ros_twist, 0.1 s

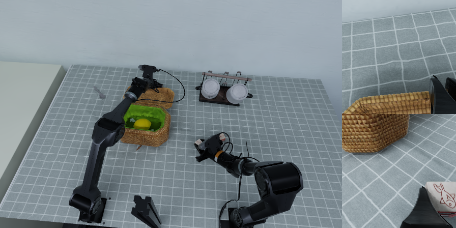R 298 -130 59, 64 57 -52, 66 -75 0, 32. L 637 134 83, 70 -11 -71, -16 -99 0, 10. Camera -96 -22 911, 54 4 -84, 8 -100 1

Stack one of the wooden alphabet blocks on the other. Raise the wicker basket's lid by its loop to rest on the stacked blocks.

right_twist: {linear: {x: 0.007, y: -0.221, z: -0.004}, angular: {x: 0.02, y: 0.02, z: -0.55}}
right_gripper: {position: 0.000}
left_twist: {linear: {x: -0.010, y: 0.000, z: 0.185}, angular: {x: -0.04, y: -0.21, z: 0.02}}
left_gripper: {position: 0.000}
